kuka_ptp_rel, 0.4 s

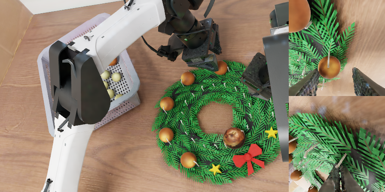R joints 10 117 69 -31 -30 36, 375 -107 30, 10 51 -85, -39 -77 -50, 0. L joints -25 145 130 -67 14 -116, 451 -15 62, 2 -27 -96, 100 -2 3, 46. Camera -2 -201 699, 43 44 -79, 21 -90 -39

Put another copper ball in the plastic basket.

L: PTP_REL {A1 -0.18, A2 1.42, A3 1.04, A4 -0.11, A5 -0.09, A6 -0.11}
L: GRIP(46.0)
